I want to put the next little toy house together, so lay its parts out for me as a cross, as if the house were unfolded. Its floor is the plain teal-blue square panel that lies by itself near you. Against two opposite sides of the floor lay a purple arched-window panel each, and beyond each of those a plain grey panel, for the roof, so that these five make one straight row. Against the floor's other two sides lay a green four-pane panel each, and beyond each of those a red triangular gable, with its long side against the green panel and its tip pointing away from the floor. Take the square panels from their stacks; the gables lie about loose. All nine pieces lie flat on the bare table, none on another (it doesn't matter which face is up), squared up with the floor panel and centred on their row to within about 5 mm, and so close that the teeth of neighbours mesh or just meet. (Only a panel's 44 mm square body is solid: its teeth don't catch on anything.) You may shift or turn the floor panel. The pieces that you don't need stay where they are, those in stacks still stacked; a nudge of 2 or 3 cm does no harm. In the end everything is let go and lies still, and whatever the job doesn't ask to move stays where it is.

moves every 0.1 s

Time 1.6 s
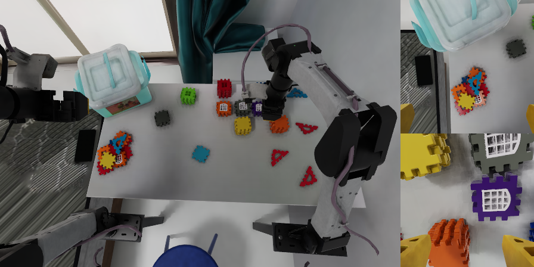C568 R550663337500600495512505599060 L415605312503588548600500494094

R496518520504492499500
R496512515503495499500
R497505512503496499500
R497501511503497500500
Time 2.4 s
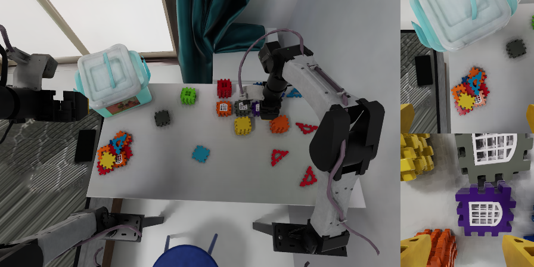C568 R550668340501600497507503600060 L415605312503588548600500494094

R497498507502498500500
R498500503
R498500502
hold
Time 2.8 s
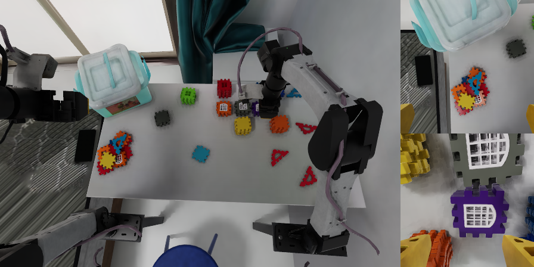C568 R549668341501600498506502600060 L415605312503588548600500494094

hold
hold
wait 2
R499505503
R498509505501500501500
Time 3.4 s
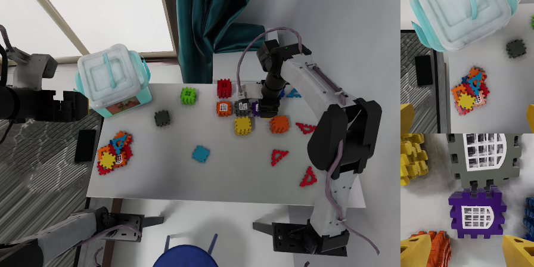C568 R549668341501600498506502600060 L415605312503588548600500494094

R497511506
R498509502
R498509500
R498508501
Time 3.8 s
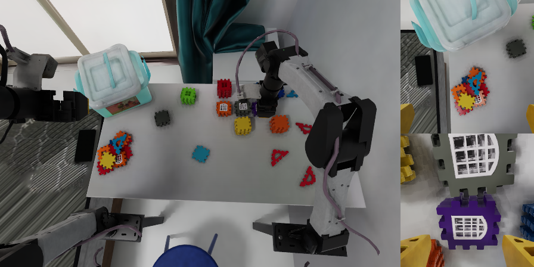C568 R549671343501600500506500600060 L415605312503588548600500494094

R498508502
R498509502
R498508502
R498504501
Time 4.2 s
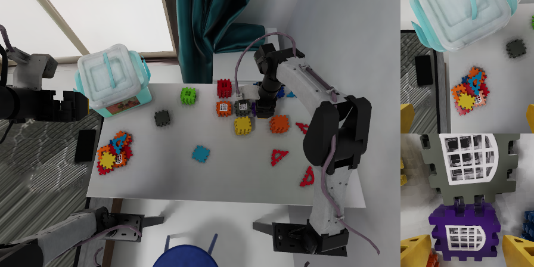C568 R548674344501600499506501600060 L415605312503588548600500494094

R498501500
R498500500
hold
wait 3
R499500500500500500468
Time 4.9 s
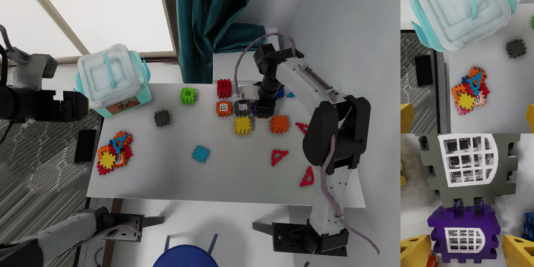C568 R548674344501600499505501600060 L415605312503588548600500494094

R500500500500500500468
R500500500500500500485
R500500500500500500486
R499489503502500501486
R498479506504500501490
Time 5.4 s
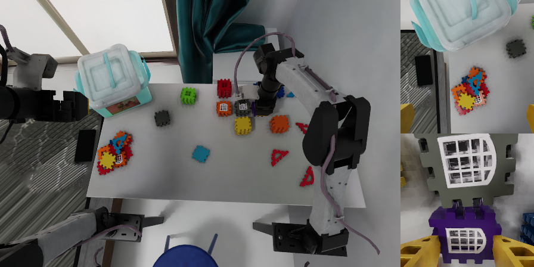C568 R548673345500600500505500600043 L415605312503588548600500494094

R498471505504500501490
R499468502
R498468496501501501490
R496469493
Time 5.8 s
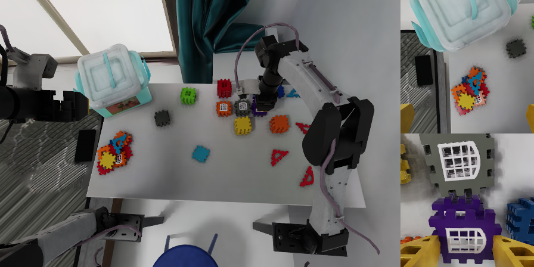C568 R547667346500600501505499600043 L415605312503588548600500494094

R485475479500505501490
R475477467500508501490
R464480447500514501490
R458485433499518501490
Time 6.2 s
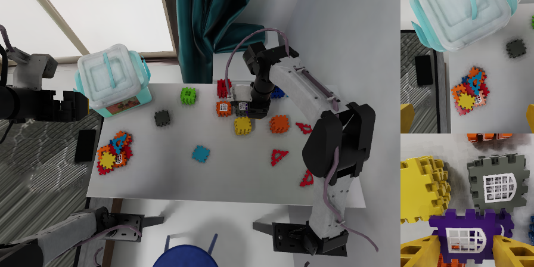C568 R538664334501600499509501600043 L415605312503588548600500494094

R455488428500522501490
R455490428500524501490
R455490430500526501490
R454491432500527501490
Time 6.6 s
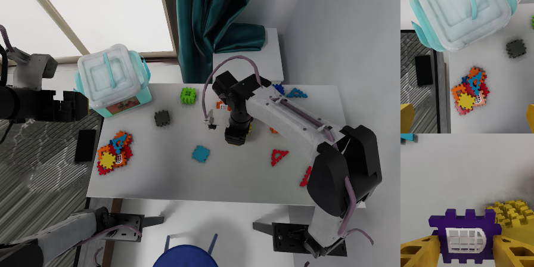C568 R520664311502600498524502597043 L415605312503588548600500494094

R456495440501527502490
R458499446501526502490
R469506461500523501490
R478510473500520501490
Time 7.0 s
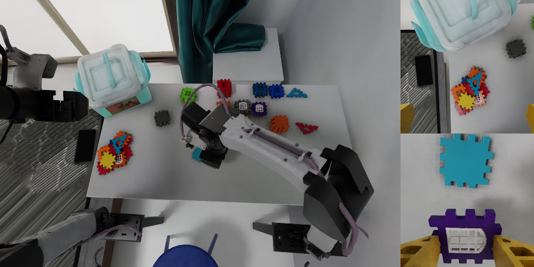C568 R504665295500600500540500592043 L415605312503588548600500494094

R490515488500515500490
R499520495498511499490
R504522497497507497490
R507520496497504496490
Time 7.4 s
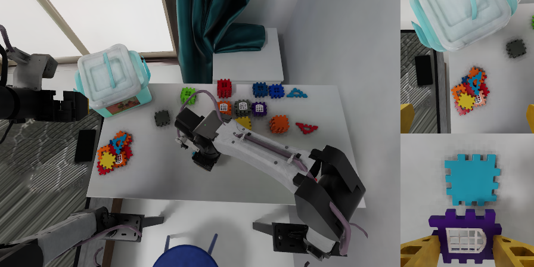C568 R500668295498600501548500588043 L415605312503588548600500494094

R507514495497503497490
R508509495498502498490
R508507494498502498490
R508507494498502498490
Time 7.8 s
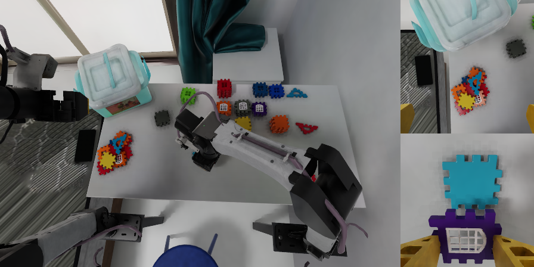C568 R500670295499600501549500587043 L415605312503588548600500494094

R508506494498502498490
R508506495498502498490
R506503496
R503501498
